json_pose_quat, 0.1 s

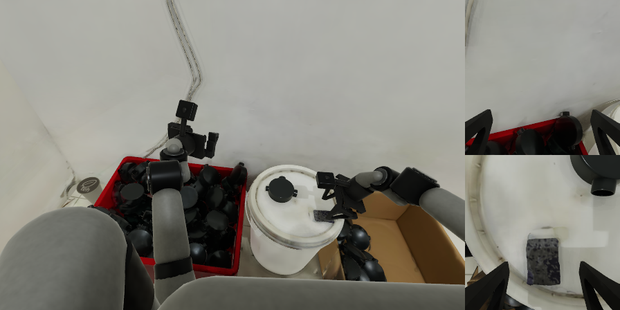R 445 -213 370, 4 42 -91, 100 -8 0, 65. L 580 161 526, 89 -33 -32, -35 -94 1, 89. Base. Camera 66 62 951, 71 1 -70, 3 -100 1
{"right": {"position": [0.445, -0.213, 0.370], "rotation": [0.145, -0.719, -0.661, -0.159], "gripper": 0.065}, "left": {"position": [0.580, 0.161, 0.526], "rotation": [0.108, 0.800, -0.139, 0.574], "gripper": 0.089}, "base": [0.000, 0.000, 0.000]}

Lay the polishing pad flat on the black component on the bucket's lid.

{"right": {"position": [0.445, -0.208, 0.370], "rotation": [0.149, -0.715, -0.663, -0.163]}, "left": {"rotation": [0.109, 0.800, -0.140, 0.573], "gripper": 0.090}}
